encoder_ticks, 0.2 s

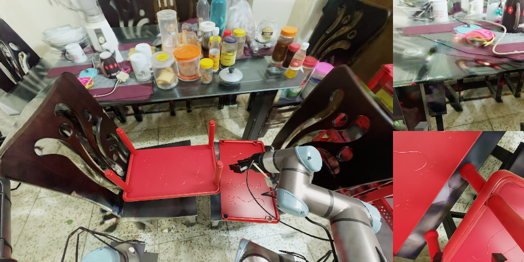R joints 71 -117 134 -113 -53 -48, 384 -152 233, 28 54 -79, -57 76 31, 50. L joints 139 -100 113 -150 -130 -148, 374 703 436, 85 1 -52, 0 -100 -2, 87. Camera 61 -20 909, 60 6 -80, 6 -100 -3
2853,712,3571,762,1444,1499,50,3634,911,3329,340,566,363,87

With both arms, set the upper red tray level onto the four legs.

2989,888,3414,719,1245,1923,51,3634,911,3329,340,566,363,87
